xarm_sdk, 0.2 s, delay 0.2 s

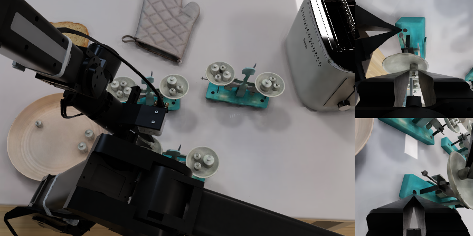R 240 76 32, 66 -52 -54, -4 -75 66, 0. L 268 50 112, -17 -55 -82, 96 -29 -1, 14. Camera 3 4 711, 47 -3 -88, -4 -100 1
right.set_servo_cartesian([239.6, 76.5, 32.4, 129.3, -30.8, 28.6])
right.set_gripper_position(0)
left.set_servo_cartesian([267.8, 49.8, 112.4, -179.4, 35.2, 73.8])
left.set_gripper_position(144)

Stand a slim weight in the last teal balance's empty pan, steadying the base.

right.set_servo_cartesian([235.0, 74.6, 23.5, 130.9, -29.8, 26.3])
left.set_servo_cartesian([268.1, 50.2, 110.9, -179.2, 34.7, 73.9])
left.set_gripper_position(274)
